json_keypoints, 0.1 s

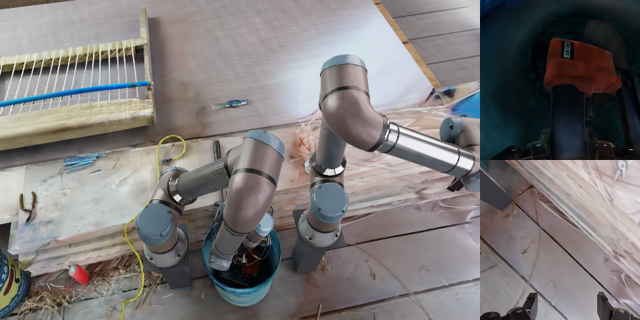R 31 -728 288, 0 0 -100, 73 -69 0, 68. L 6 33 -86, 1 34 -94, -100 3 1, 43. Camera -491 78 1363, 55 -7 -83, -13 -99 0
{"right": {"points": [31.2, -727.3, 408.1, -0.7, -697.4, 288.0, 63.0, -757.8, 288.1]}, "left": {"points": [5.8, -7.4, 26.7, -25.1, 33.8, -86.1, 38.0, 31.8, -86.5]}}

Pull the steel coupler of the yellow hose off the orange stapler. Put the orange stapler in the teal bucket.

{"right": {"points": [31.3, -727.1, 408.2, -0.7, -697.2, 288.1, 63.1, -757.7, 288.2]}, "left": {"points": [5.4, -6.7, 2.6, -5.7, 34.2, -110.3, 18.3, 33.4, -110.4]}}
